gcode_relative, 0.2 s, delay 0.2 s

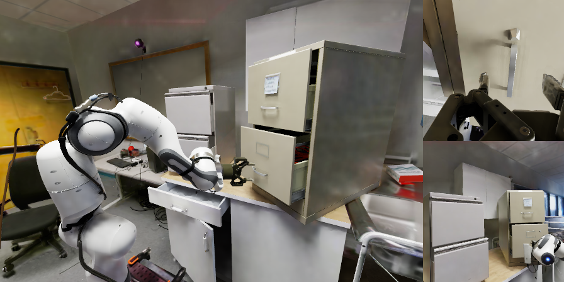R 592 -289 227, 73 -66 -16, 13 -11 99, 71. Camera -168 -551 588, 81 54 -24, 54 -84 -5

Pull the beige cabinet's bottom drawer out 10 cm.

G91 G1 X-2.4 Y2.3 Z1.1 A0.0 B0.0 C0.0 S81.4
